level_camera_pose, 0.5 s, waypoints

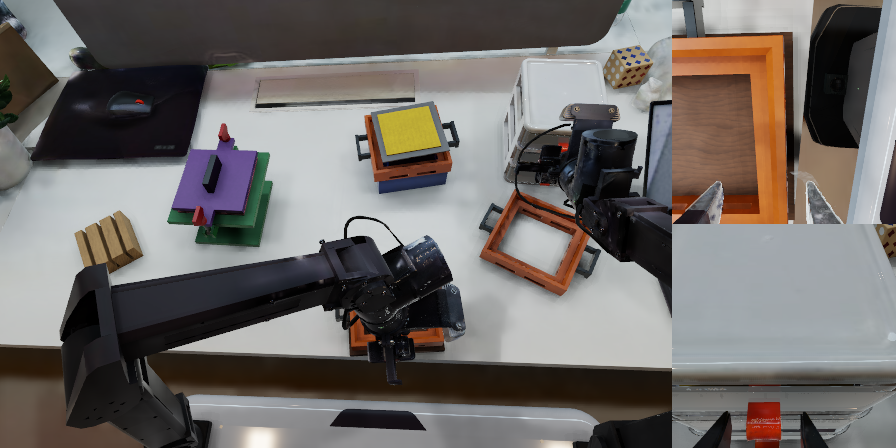R 320 616 456, 15 52 84, 99 -1 -17, 35. L 20 655 175, 17 98 1, 3 0 -100, 37. Camera 742, -9 87 48, 99 11 0
R580654364515552584599499483035 L505664294517598501503500400037

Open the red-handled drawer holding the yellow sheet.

R580652365514551585599499484036 L505664294517598501503500400038
